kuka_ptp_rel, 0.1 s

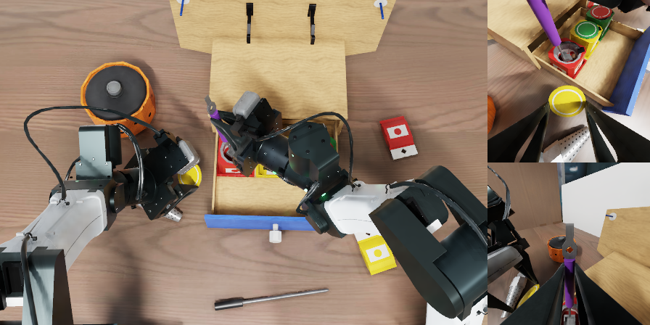R joints 37 113 44 62 -19 -1, 370 89 154, 57 82 -12, 82 -57 -1, 14. L joints 0 88 34 -9 37 49, 299 155 70, 38 -59 -71, -84 -54 1, 51. Camera 11 34 915, 35 2 -94, 1 -100 -2

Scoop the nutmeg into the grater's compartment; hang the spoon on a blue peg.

R: PTP_REL {A1 -0.04, A2 1.12, A3 0.20, A4 1.24, A5 -0.35, A6 -0.04}
R: GRIP(0.0)
L: GRIP(47.2)
